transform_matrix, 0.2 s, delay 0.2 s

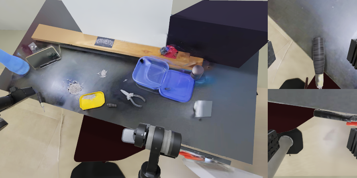R 480 -427 81, -2 1 -100, -1 -100 -1, 80. L 615 190 81, 42 28 -86, 59 -81 3, 80. Camera 469 -465 750, 32 16 -93, 13 -98 -13
right matrix: 1.000 -0.012 -0.015 0.480 -0.012 -1.000 0.012 -0.427 -0.015 -0.012 -1.000 0.081; gripper: 0.080
left matrix: 0.688 0.589 0.423 0.615 0.519 -0.808 0.281 0.190 0.507 0.026 -0.861 0.081; gripper: 0.080

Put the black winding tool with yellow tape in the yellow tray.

right matrix: 1.000 -0.013 -0.014 0.482 -0.013 -1.000 0.012 -0.427 -0.014 -0.012 -1.000 0.083
left matrix: 0.661 0.602 0.448 0.619 0.531 -0.797 0.288 0.176 0.531 0.048 -0.846 0.086
